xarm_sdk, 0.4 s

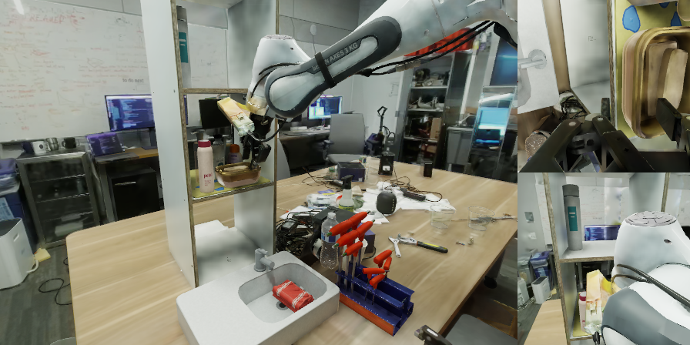R 716 18 406, 39 -2 -92, 92 -7 39, 44. Camera 73 432 596, 79 -55 -28, -57 -82 0
arm.set_servo_cartesian([716.4, 18.4, 406.4, 156.9, -0.7, 85.8])
arm.set_gripper_position(466)

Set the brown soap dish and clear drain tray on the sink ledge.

arm.set_servo_cartesian([741.1, 19.3, 363.3, 156.1, 0.0, 86.7])
arm.set_gripper_position(459)
